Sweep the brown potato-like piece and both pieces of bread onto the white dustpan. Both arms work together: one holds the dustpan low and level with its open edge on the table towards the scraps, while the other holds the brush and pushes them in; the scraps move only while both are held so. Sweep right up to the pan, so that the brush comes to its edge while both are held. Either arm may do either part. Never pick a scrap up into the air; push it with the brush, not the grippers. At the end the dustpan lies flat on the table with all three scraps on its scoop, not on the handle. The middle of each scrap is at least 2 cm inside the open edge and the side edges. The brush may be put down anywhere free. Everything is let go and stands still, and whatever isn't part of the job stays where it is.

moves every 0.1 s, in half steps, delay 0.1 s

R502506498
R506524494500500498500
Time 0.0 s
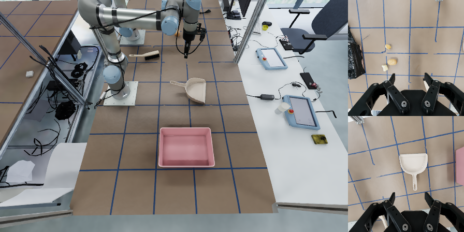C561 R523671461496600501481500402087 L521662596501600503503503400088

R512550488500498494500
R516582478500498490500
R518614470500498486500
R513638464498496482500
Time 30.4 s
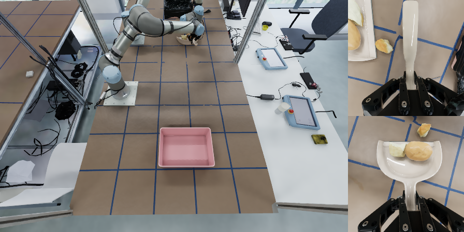C561 R549735581496599515596500527030 L562734674498600500472500596025

R530506510 L532510488
R528506510 L526508474
R526506508 L519508464
R524506508 L515508458
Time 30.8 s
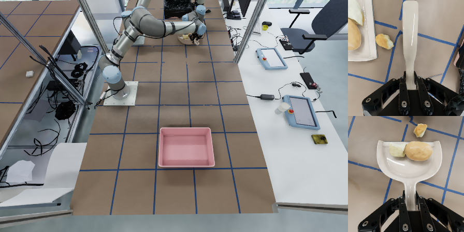C561 R553735583496599515596500527030 L566735673498600500472500596025

R522506506 L513506458
R518506504 L513504456
R512506502 L515502456
R508506500 L515502456
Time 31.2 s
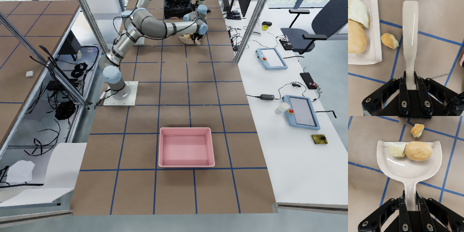C561 R555735583496599515596500527030 L568736668498600500472500596025

R504508500 L515502454
R502508500 L513500454
R500508498 L513500454
R500506498 L513500454
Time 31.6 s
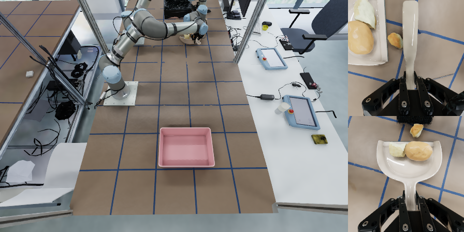C561 R556735584496599515596500527030 L570736662498600500472500596025

L513498454
L513498454
L513496454
L511494454
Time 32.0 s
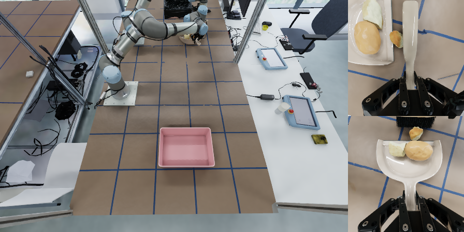C561 R556736583496599515596500527030 L571736656498600500472500596025

L511494456
L511492456
L513494454
L513494456
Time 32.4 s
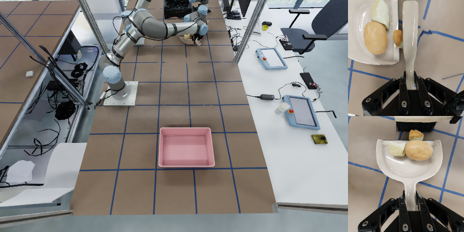C561 R556736583496599515596500527030 L573735651498600500472500596025

L513494454
L513494454
L511494454
L513496454
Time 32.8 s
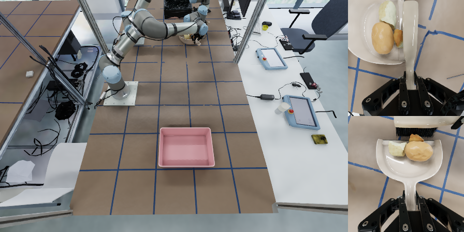C561 R556736583495599515596500527030 L574734645498600500472500596025

L513498454
L513498454
L506500478
L500500500
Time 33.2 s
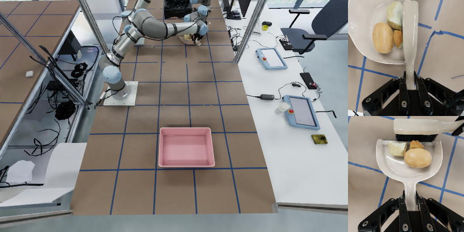C561 R556736583495599515596500527030 L575734641498600500472500596025

L494502520
L491502534
L487502544
L487502548
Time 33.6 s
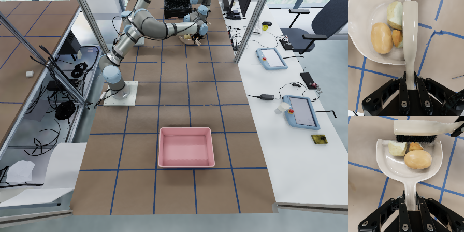C561 R556736583496599515596500527030 L575734642498600500472500596025

L487498550
L489498546
L489498544
L489500542
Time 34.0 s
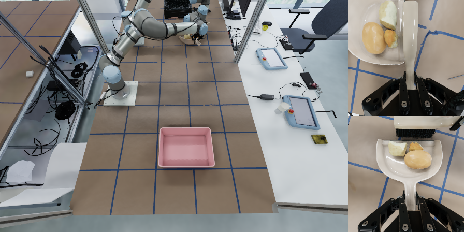C561 R556736583496599515596500527030 L574735647498600500472500596025

R500502500502500500490 L491500540
L491500536
L493500534
R500504500 L492500530
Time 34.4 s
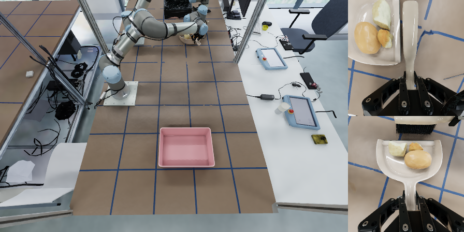C561 R556735583496599515596500527030 L572735651498600500472500596025

R500504498 L492500528
L494500524
L494500522
R500502500 L494498520
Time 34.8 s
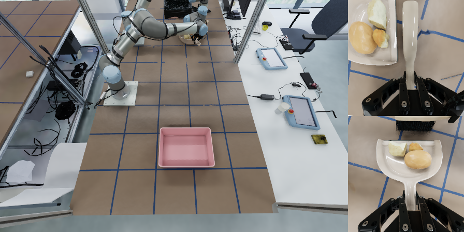C561 R556736583496599516596500527030 L571736655498600500472500596025

L496498520
R500502500502500500490 L496498518
L496498516
L498498514
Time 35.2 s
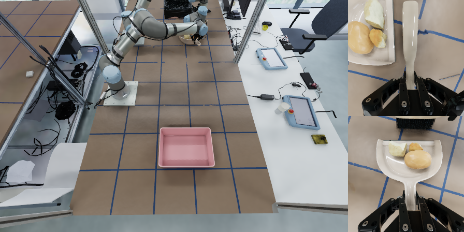C561 R556736583496599516596500527030 L571736657498600500472500596025

L498500512
L498500510
L498502510
R500500500 L498502510
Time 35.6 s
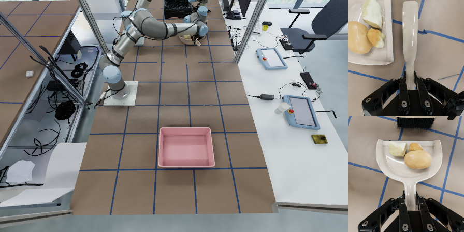C561 R556736583496598517596500527030 L571736658498600500472500596025

R500502500 L498502510
L498502510
L496504510
L496504508
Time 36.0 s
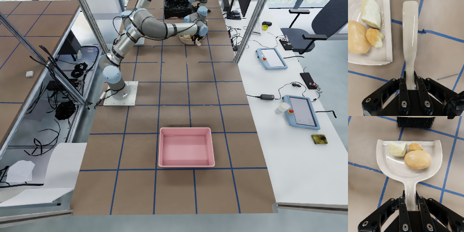C561 R556736583496598517596500527030 L570737659498600500472500596025

R500502500502500500490 L496506508
R500504498 L498506508
L498506508
L498504508
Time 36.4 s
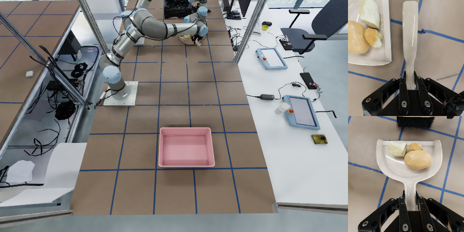C561 R556737583496598517596499527030 L570737660498600500472500596025

L498504508
L498504506
L498502504
hold
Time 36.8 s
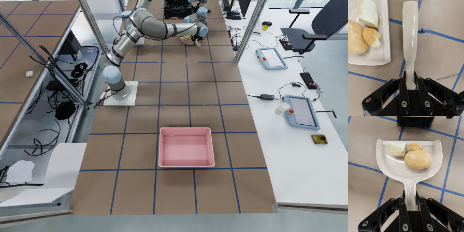C561 R556737583496598518596499527030 L570737660498600500472500596025

hold
hold
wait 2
R500498500500500500531 L500498498500500500537
R500498502500500500531 L500498500500500500537
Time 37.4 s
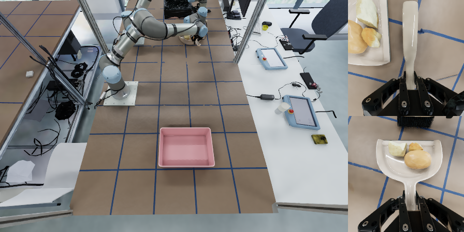C561 R556737583496598518596499527030 L570738661498600500472500596025

R500496502500500500531 L500496500500500500537
R502494502500500500531 L500494500500500500537
R500448502500500500540 L500446500500500500540
R500402500500500500540 L502400500500500500540
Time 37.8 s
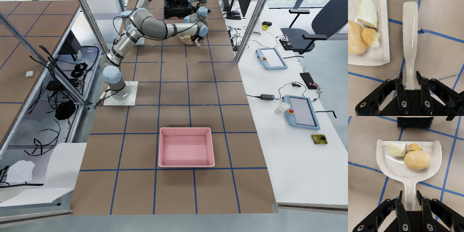C561 R556736583496598518596499527061 L570737660498600500472500596061

R500358500500500500527 L502354500500500500527
R500328500500500500526 L502324500500500500526
R498360500500500500521 L500358500500500500522
R498402500500500500509 L500398500500500500509
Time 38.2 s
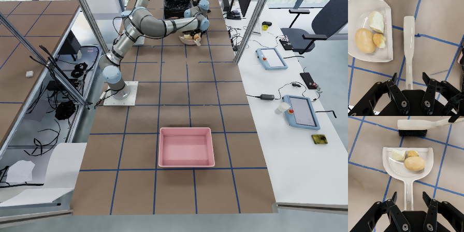C561 R556720583496598518596500527087 L570721661498600499472500596087

R498442500 L500440500
R498470502 L500468500
R498486502 L500484500
R500494502 L500490500
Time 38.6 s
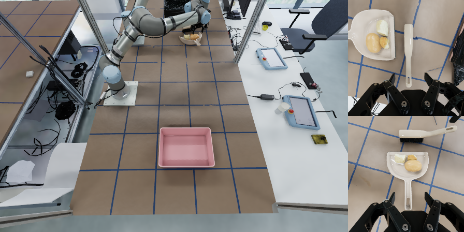C561 R556713583495598518596500527087 L570714661497600499472500596088

L500494500
hold
R500506500
R500506500
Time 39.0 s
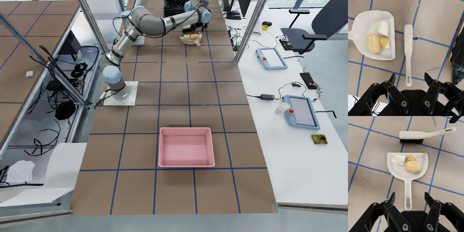C561 R556712583496598518596499527087 L570713661498600499472500596088

R500506500
R500506500
R500504500
hold
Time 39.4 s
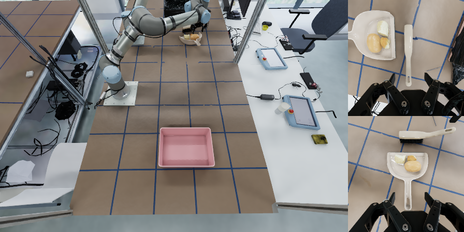C561 R556712583496598518596499527087 L570713661498600500472500596088

hold
hold
hold
hold
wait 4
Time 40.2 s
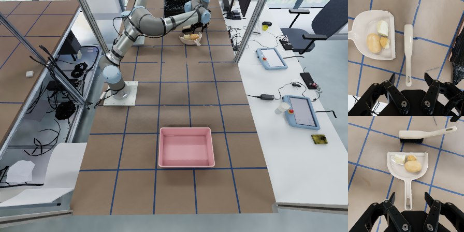C561 R556713583495598518596500527087 L570713661498600500472500596088

hold
hold
hold
hold
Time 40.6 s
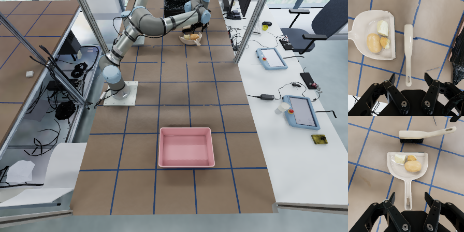C561 R556712583496598518596500527087 L570713661498600500472500596088

done
